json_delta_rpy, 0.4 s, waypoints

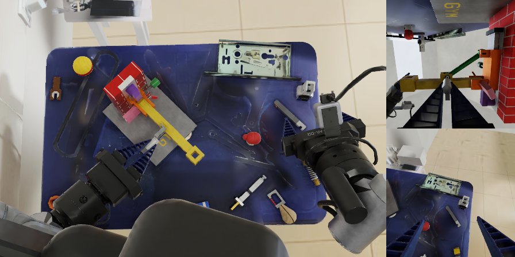R 400 -171 216, 66 36 -66, 50 -86 3, 92. L 259 129 150, 84 -47 -28, 48 88 -1, 14. Camera 138 -1 1166, 18 5 -98, 28 -96 0

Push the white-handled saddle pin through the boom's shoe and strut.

{"right": {"position": {"x": -0.2, "y": 0.1, "z": 0.0}}, "left": {"position": {"x": 9.2, "y": -5.9, "z": 0.3}, "rotation": {"roll": 0.0, "pitch": 0.1, "yaw": -0.1}, "grip": 0.00}}
